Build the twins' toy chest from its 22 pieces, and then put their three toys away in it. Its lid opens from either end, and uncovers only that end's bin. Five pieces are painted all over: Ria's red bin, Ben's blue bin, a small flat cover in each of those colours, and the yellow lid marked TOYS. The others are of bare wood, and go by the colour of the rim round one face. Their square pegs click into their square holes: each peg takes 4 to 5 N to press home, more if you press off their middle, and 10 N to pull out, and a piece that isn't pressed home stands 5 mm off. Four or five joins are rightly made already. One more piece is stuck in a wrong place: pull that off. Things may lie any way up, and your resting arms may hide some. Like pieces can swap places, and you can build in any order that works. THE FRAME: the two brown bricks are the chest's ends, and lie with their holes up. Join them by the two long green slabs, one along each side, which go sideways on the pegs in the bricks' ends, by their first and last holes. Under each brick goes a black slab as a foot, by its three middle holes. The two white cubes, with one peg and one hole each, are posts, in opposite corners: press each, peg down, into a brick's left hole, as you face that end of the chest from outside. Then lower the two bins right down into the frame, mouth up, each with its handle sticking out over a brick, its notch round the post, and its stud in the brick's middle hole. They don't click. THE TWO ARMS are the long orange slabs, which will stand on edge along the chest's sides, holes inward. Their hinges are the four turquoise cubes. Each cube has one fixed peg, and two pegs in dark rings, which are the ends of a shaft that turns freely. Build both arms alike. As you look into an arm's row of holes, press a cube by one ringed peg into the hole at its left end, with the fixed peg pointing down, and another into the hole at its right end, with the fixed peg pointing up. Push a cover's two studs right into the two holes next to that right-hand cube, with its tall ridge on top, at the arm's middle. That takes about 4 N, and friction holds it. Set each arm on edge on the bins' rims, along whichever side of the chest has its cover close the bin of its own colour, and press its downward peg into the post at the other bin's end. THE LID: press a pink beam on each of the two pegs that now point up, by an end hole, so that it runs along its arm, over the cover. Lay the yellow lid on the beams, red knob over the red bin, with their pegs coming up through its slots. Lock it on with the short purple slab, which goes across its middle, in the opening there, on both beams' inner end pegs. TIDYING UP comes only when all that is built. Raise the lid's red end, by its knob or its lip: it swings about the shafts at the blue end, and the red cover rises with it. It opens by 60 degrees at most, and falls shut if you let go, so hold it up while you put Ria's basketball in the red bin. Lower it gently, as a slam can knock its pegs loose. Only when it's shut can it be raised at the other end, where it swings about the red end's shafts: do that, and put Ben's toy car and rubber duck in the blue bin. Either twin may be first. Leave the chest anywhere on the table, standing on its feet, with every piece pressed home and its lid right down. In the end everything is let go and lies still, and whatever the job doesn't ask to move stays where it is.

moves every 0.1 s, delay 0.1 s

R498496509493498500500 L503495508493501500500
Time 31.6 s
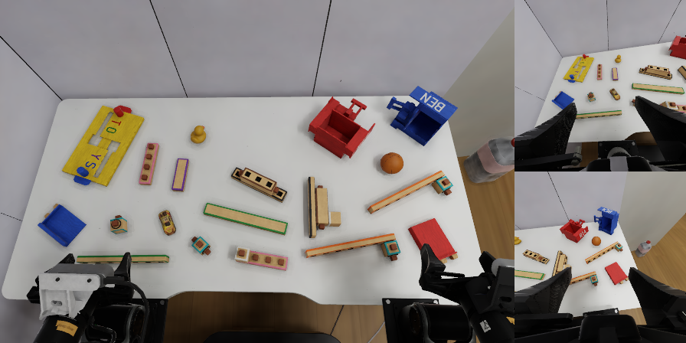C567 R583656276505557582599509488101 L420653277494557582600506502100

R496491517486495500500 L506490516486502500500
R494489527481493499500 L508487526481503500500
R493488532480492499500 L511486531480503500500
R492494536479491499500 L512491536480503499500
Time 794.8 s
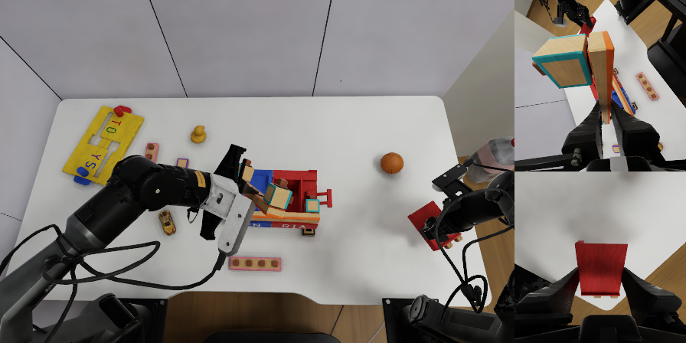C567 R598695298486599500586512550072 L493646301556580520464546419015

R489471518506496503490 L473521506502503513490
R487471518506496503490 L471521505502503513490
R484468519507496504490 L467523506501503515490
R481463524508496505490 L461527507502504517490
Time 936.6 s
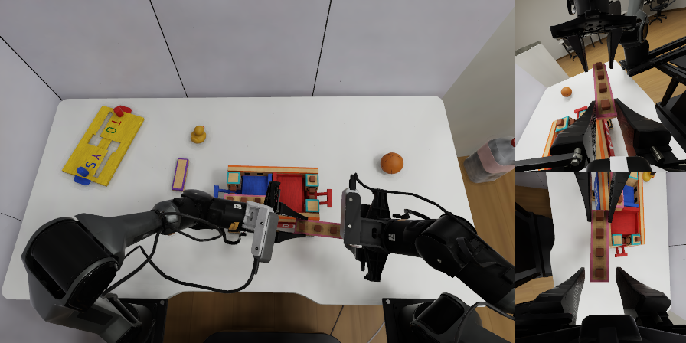C567 R543670291465590526513478597055 L520671293593537494484525405031

R498504500500500500460
R498503500500500500460
R499502500500500500470
R499502500500500500470
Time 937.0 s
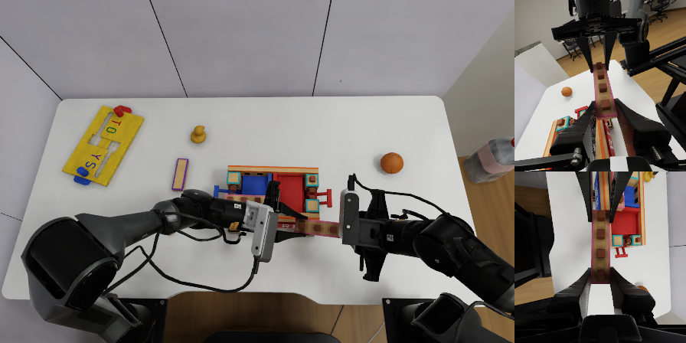C567 R542671291465590526513477597031 L520671293593537494484525405031

R499502500500500500470
R499503500
R499503500
R499502500
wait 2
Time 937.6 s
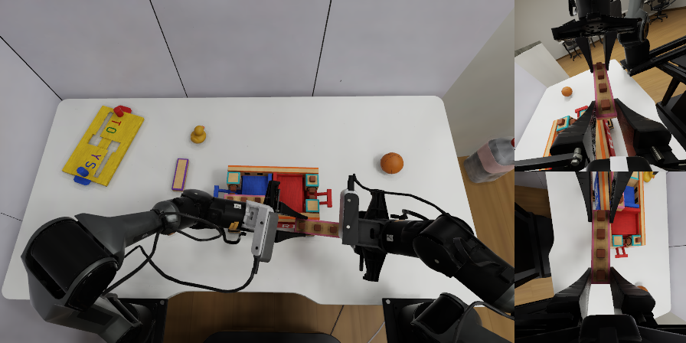C567 R542671291465590526513477597031 L520671293593537494484526405031

hold
hold
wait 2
L500499499500500500524
L500499499500500500524
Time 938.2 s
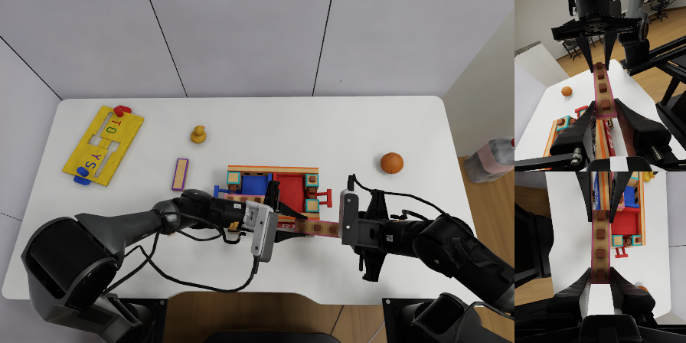C567 R542671291465590526513477596031 L519671293593537494484526405033

L500499499500500500519
hold
L500502499
L500502499
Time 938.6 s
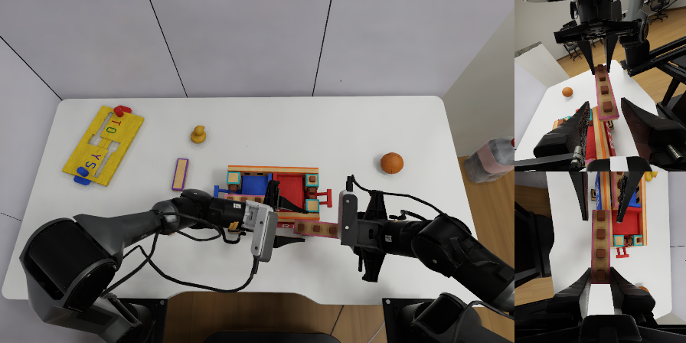C567 R542672291465590525513478597031 L519671293593537495484526405053

L500502499
L487496501
L473491503
L473492503
L476494514505495502500
L480493525510490502500
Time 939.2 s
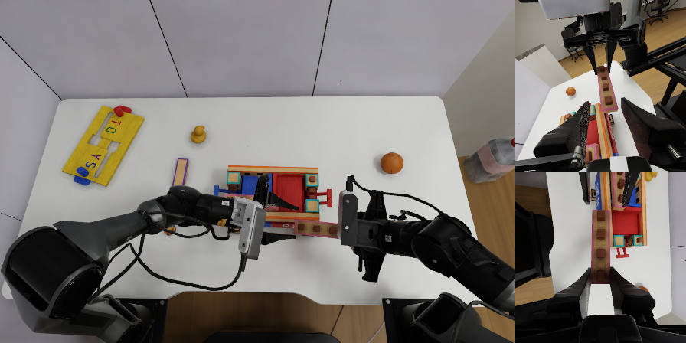C567 R542672291465590525513478597031 L514667294593536496485527405053

L485496522509491502500
L486497529511488504500
L487497535512485504500
L485494542514481505500
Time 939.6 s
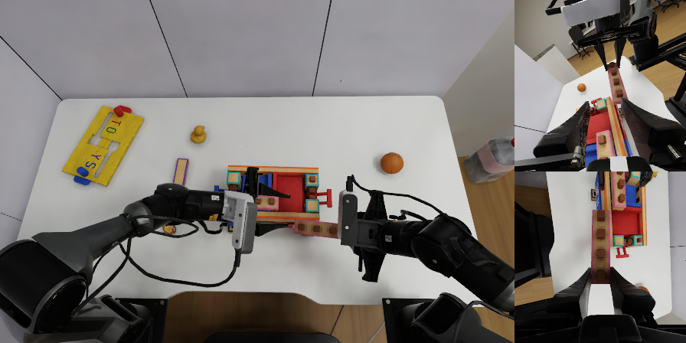C567 R542672291465590525513478597031 L510663301593536507493537408053

L483492546515479505500
R492496513497498500490 L479491545515479506500
R485492525494497501490 L477490544514479507500
R486492522495496501490 L481494532510485506500
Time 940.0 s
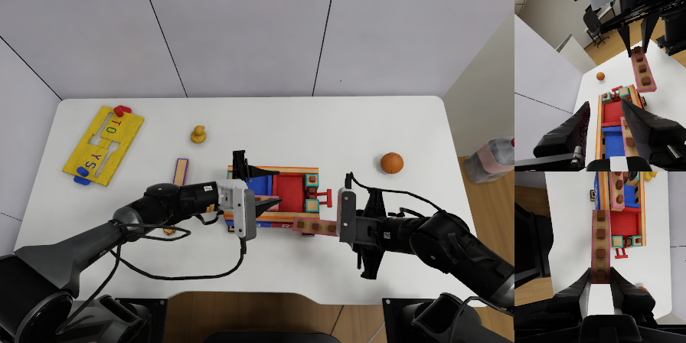C567 R541671293465590524513479597031 L505659313587537532509552415053

R486493523495496502490 L481494528508486506500
R486495527494495503490 L481493527507486505500
R484494533494495504490 L478491529508485506500
R484497536494494505490 L475491528507484507500
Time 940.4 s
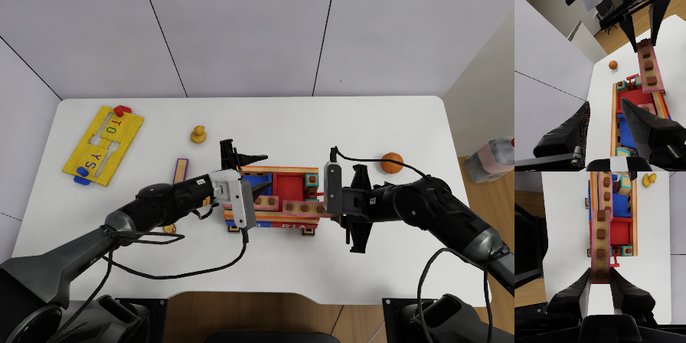C567 R535670303463591517509485598031 L500657321579539547517560422053

R486500537494494505490 L473491527507484507500
R487503537493494506490 L471491526506484507500
R490509536493494506490 L467491525506483508500
R493514535492494507490 L463490524505482509500
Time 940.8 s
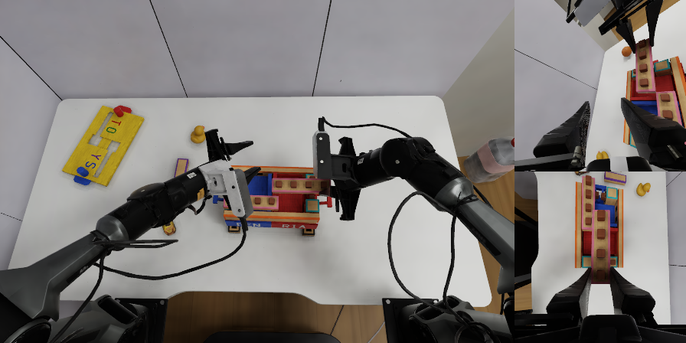C567 R530670317457590510505491599031 L492654328569539561525566429053

R495514526493495506490 L467493520503484509500
R497517517494496505490 L462494516501483510500
R498519511494496505490 L456495513500481511500
R499515506495497504490 L463496510500485509500
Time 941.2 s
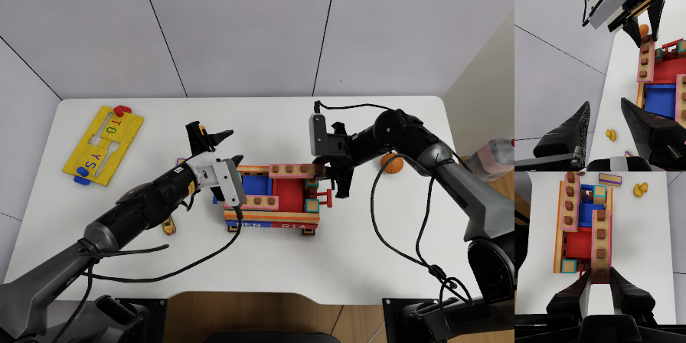C567 R528677327452588503502497600031 L482651333554543573530571436053

R499507502497498503490 L461499505497485510500
R499500498 L458500500495484511500
R498497497 L463501499495487510500
R498497497 L463504491491488510500
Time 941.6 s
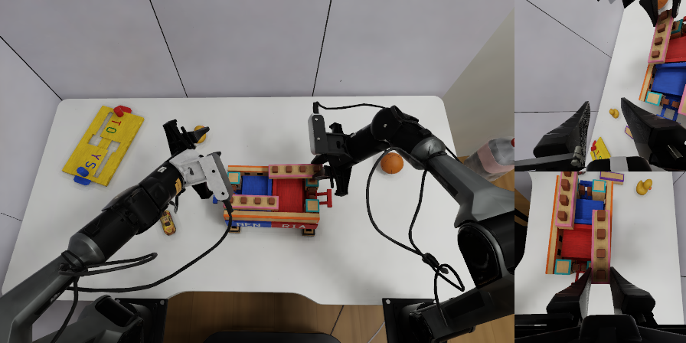C567 R528680329451587500500500600031 L470649334536549579533573440053

R499497497 L463506483488489510500
R499497497 L467506483489491509500
R499497497 L470509476487494508500
R499497497 L473510470485495508500
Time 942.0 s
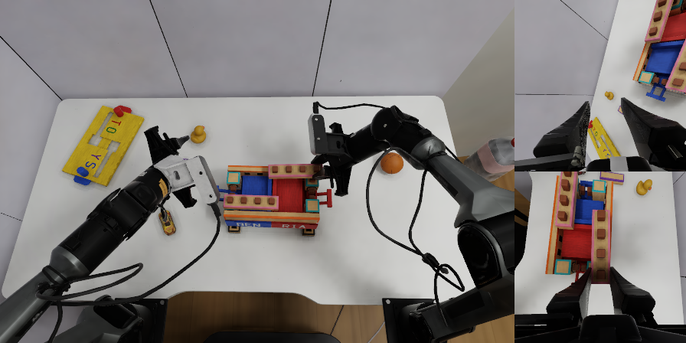C567 R528680329450587500500500600031 L460651329524560576534569436053

R499497497 L476510471485496507500
R499498497 L480510466484499506500
R499498498 L484510462483502506500
L487509463484503505500
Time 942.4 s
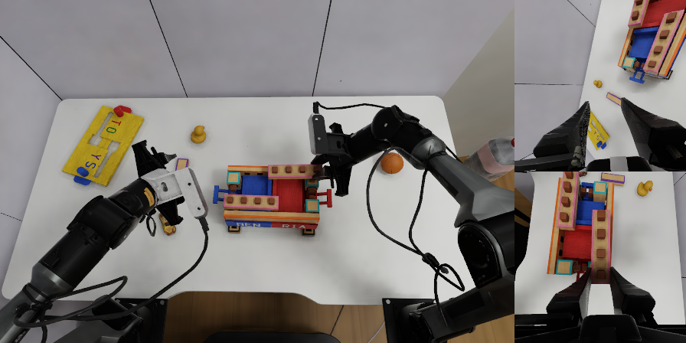C567 R528680328450586499500501600031 L454653319519572567532560426053

L491508465485504504500
L493506469487504503500
L495505473489504502500
L496504478491503502500
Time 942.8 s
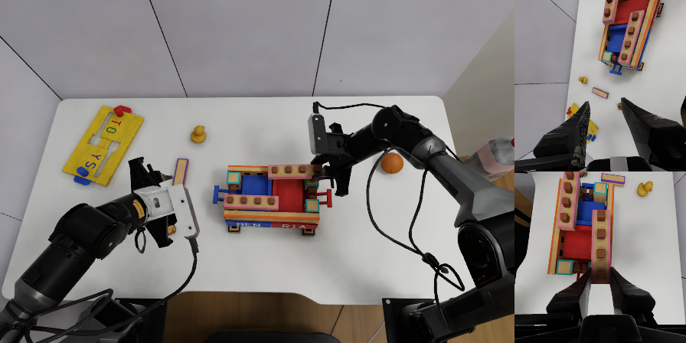C567 R528680328450586499500501600031 L452655307520582554527549417053

L496503485493502502500
L497502487495502502500
L497501488495503501500
L497501488495503501500
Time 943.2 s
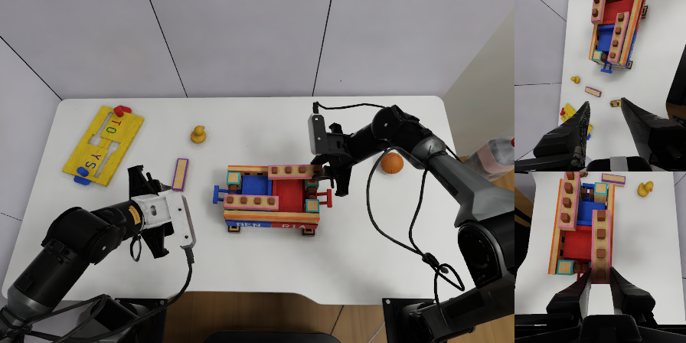C567 R528680328450586499499501600031 L452656303521585548525543413053

L498502488495503501500
L498502489496503501500
L498502489496502501500
L497502491496502502500
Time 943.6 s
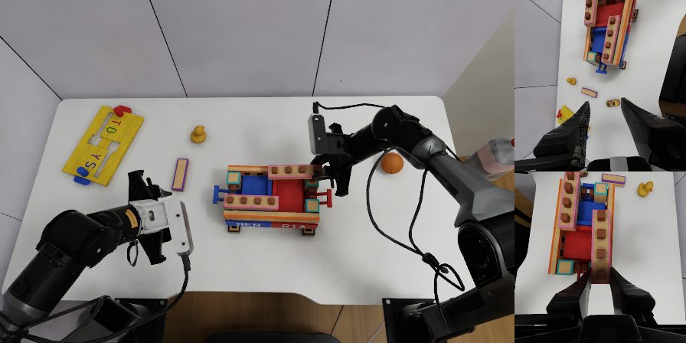C567 R528680328450586499499501600031 L452656299523586545523540411053

L497502494497501502500
L497502496
L498501498
L498501498
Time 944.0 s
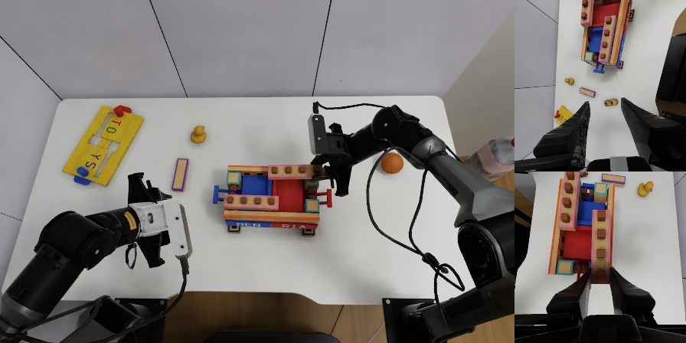C567 R528680328450586499499501600031 L452656298523587543522539410053

L498501498
L497501498
L497501498
L497501498
L497501498
L498501498
L498501499
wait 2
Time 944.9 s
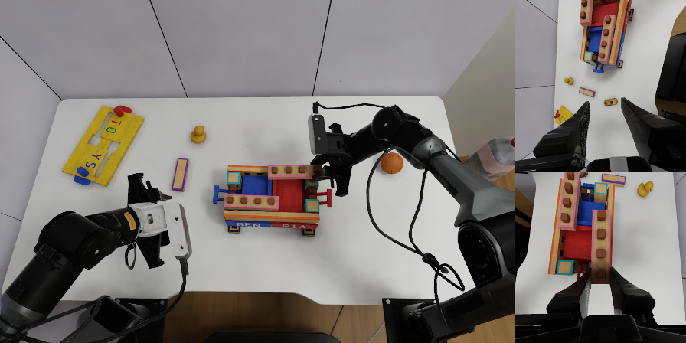C567 R528680328450586499499501600031 L452656298523587543522538410053

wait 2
R499501497499502500490
R497502494499503500490
R496503492498505501490
R496505493498505501490
